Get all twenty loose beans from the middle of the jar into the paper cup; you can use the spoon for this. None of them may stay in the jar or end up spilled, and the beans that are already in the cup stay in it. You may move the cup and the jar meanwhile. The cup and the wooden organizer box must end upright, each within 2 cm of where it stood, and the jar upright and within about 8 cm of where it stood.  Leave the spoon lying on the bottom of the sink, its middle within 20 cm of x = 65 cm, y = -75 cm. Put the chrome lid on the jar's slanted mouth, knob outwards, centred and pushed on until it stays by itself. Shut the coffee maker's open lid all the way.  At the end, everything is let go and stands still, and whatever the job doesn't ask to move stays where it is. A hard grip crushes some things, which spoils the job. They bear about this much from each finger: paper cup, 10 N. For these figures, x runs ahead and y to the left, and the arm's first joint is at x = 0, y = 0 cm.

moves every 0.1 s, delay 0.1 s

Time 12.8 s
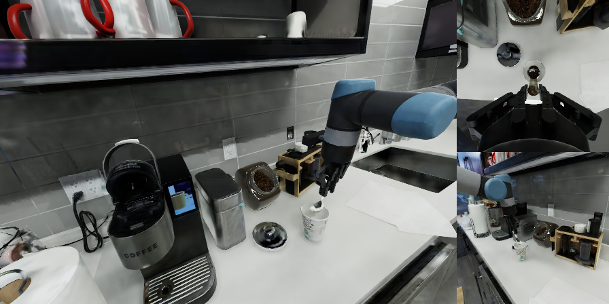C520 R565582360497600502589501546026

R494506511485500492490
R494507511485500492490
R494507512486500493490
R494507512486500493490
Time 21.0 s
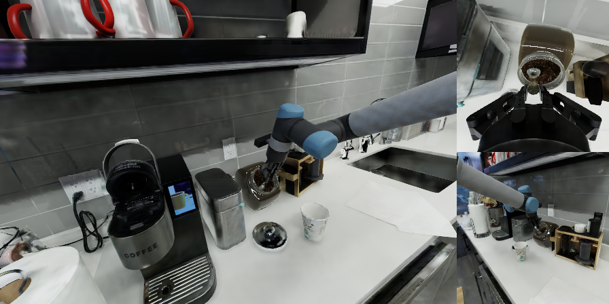C520 R531592404479594526579500561026

R498507504
R498503504
R498501506501500501490
R496501509502500502490
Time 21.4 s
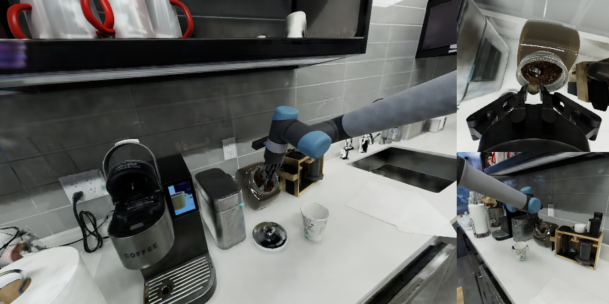C520 R530594405481595525579500562026

R496502511503500503490
R496502511503500503490
R497502512504500503490
R497502512504500503490
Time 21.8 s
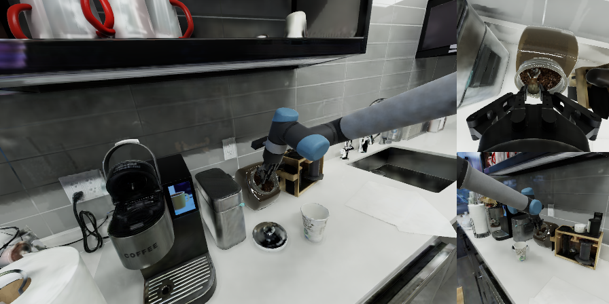C520 R528595409477593530579500562026

R497504511506500504490
R497505510507500506490
R498508509510500508490
R498508509512500509490
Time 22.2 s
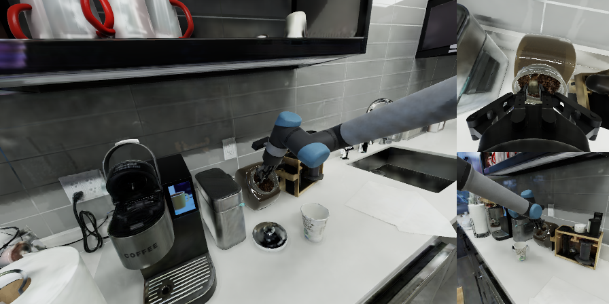C520 R527597413470587539579500562026

R499506506508500506490
R500502503503500502490
R502495500503500502490
R503490498506501504490
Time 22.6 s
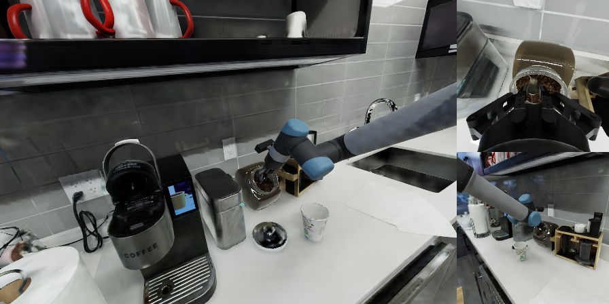C520 R526598414466583544579499562026

R507484490506502505490
R510480484504503503490
R514477476501504501490
R516476473500505500490
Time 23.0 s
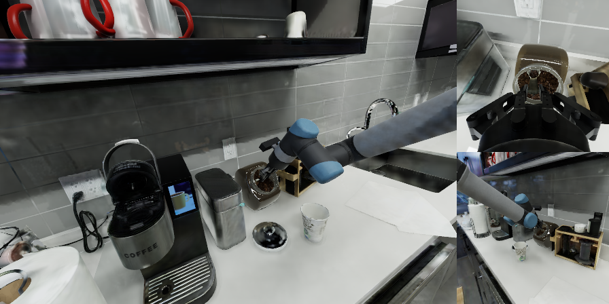C520 R529592409464579549581499559026

R517476470499506500490
R517476470500506500490
R517476470499506500490
R517476469499506500490
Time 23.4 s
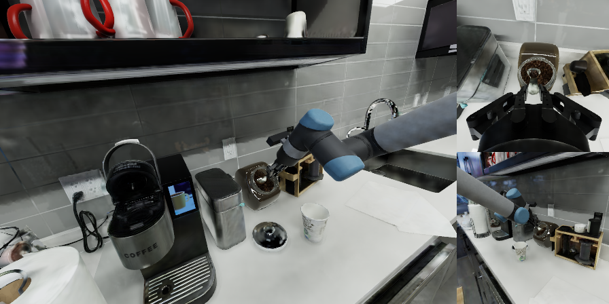C520 R536584398468580551585500553026

R517477469499506499490
R517477469500506499490
R511484480500504499490
R505492491
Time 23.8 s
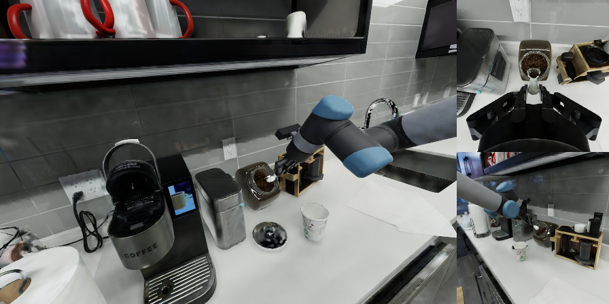C520 R542576388473581552588499547026

hold
hold
hold
R508499491498500499490
R529499467494500497490
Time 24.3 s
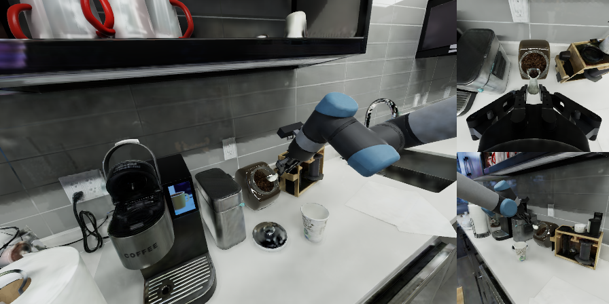C520 R542576387473581552588499547026

R553502437488500494490
R566507415485500493490
R562513414485500494490
R543512437490500496490
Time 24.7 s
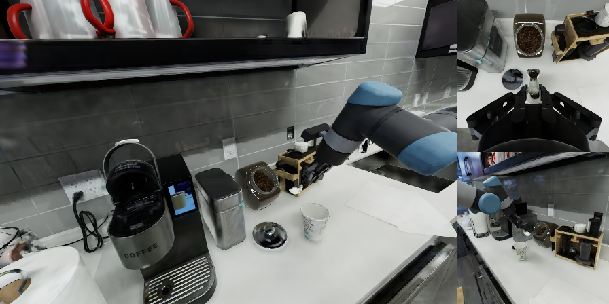C520 R564579361480591538588500547026

R520507470495500498490
R504501493
hold
hold
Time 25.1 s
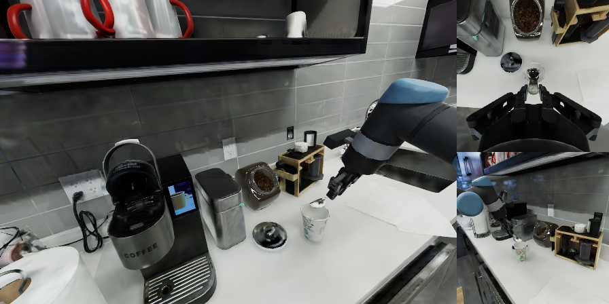C520 R569580353482592534588500547026

hold
R498501505494500497490
R496503509488500494490
R494503513483500492490
R494504512483500492490
R494503513483500492490
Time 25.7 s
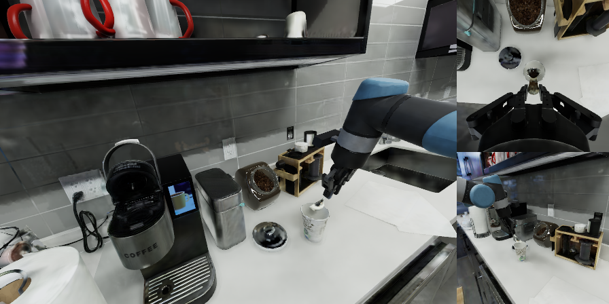C520 R567581357490598517588501547026

R494504512483500492490
R494504512484500492490
R494505512484500492490
R494506512485500492490
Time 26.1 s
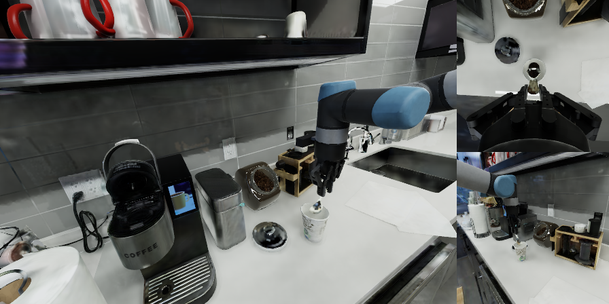C520 R565583361501600496588501547026

R494506512485500493490
R494507511486500493490
R494507512486500493490
R494507512486500493490
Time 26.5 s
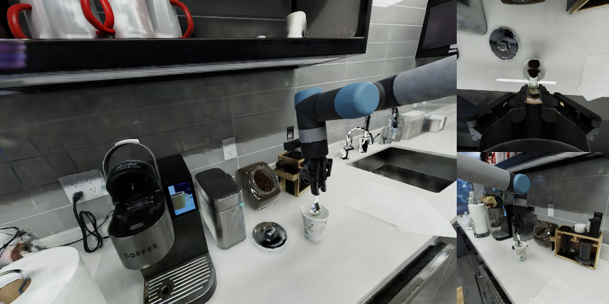C520 R563585365510597478589501546026

R494507512486500493490
R494506512486500493490
R494506512486500493490
R494506512485500493490
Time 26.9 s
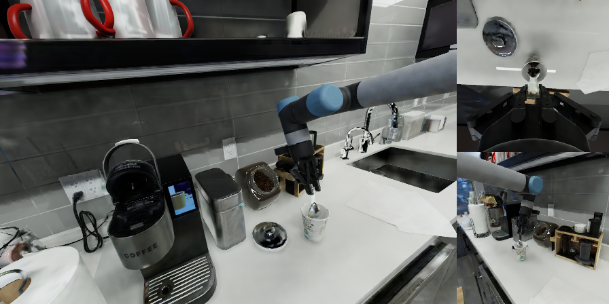C520 R560587370520589459589501546026

R494506512485500493490
R494506512485500493490
R494506512486500493490
R494506512486500493490
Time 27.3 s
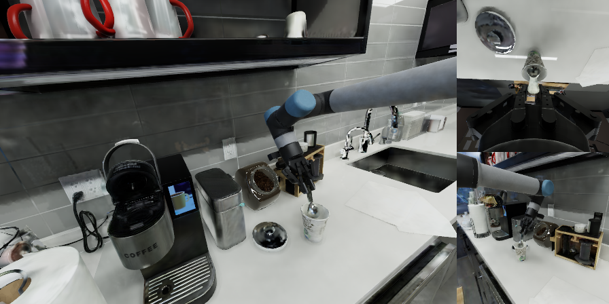C520 R558589374527578443589502545026

R494506512486500493490
R496505508491500495490
R498503504496499498490
R503497494506499503490
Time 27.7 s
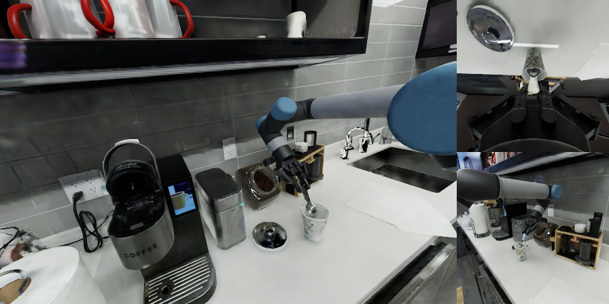C520 R557590376531571436589502546026

R506491488513500507490
R508487482518500509490
R508486483518500509490
R508486483518500508490
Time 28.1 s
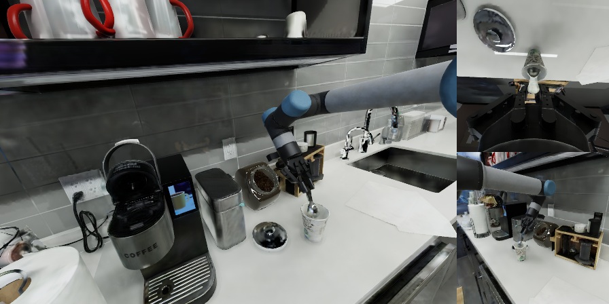C520 R559587371524583450589502546026

R508485483518500509490
R508485483518500509490
R508484484518500509490
R509485484518501509490
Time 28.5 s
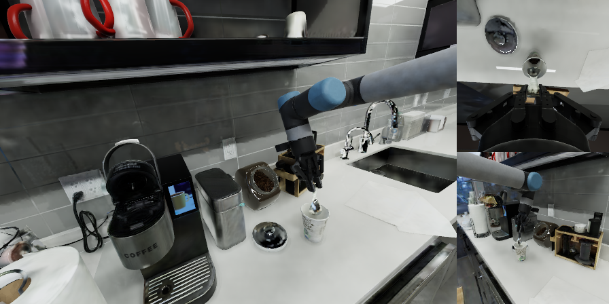C520 R562581365514594470588501547026

R509485483518500509490
R509485483518500509490
R508485483518500509490
R508485483518501509490
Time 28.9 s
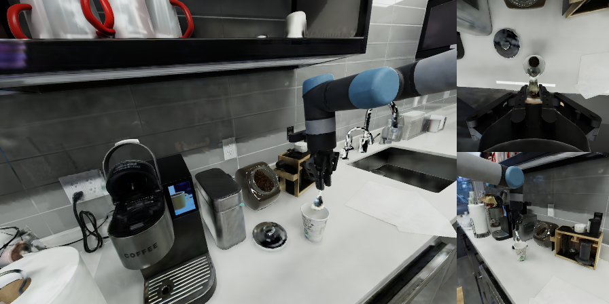C520 R566576359501600495588501547026

R508485483518500509490
R505490490512500505490
R503496496505500502490
hold
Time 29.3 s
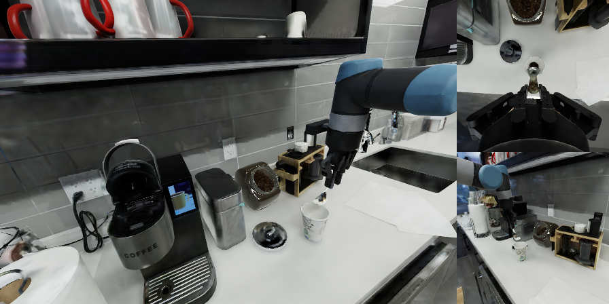C520 R568572355495600509588500547026

hold
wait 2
R503500508500502500490
R513501530500509500490
R530503563501520500490
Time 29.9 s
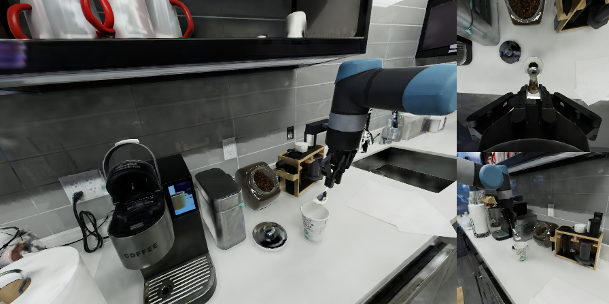C520 R570573362496600509591500541026

R553506595501530500490
R578511617501539499490
R607519629501545499490
R577515585501531499490
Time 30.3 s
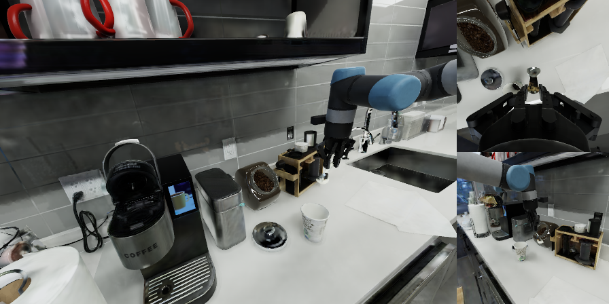C520 R594576398501599510600499500026

R595522582502532499490
R624531586502538499490
R612528575502534499490
R621534559501534499490
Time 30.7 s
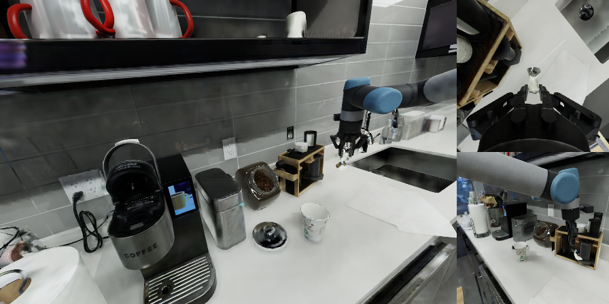C520 R635586430507599511589499455026

R643541551502537499490
R627536544501532499490
R622537526501529499490
R626541515501530499490
